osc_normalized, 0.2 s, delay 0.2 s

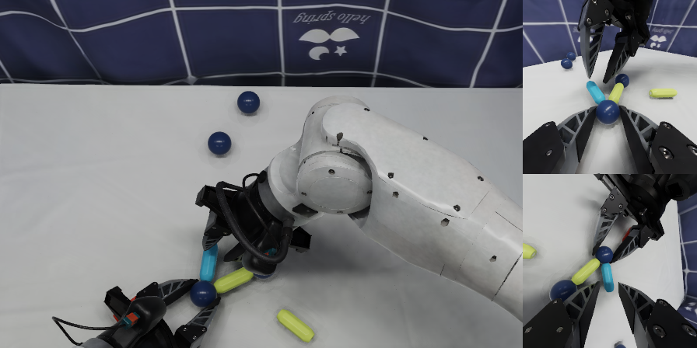R 416 60 55, -7 51 -86, 20 85 49, 29. L 358 87 18, 66 -59 -47, -66 -75 0, 34. Camera 104 6 815, 48 1 -88, 1 -100 0

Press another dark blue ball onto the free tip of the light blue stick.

[0.157, -0.005, 0.016, 0.032, 0.218, -0.452, 0.21, 0.000, 0.000, 0.000, 0.000, 0.000, 0.000, 0.50]
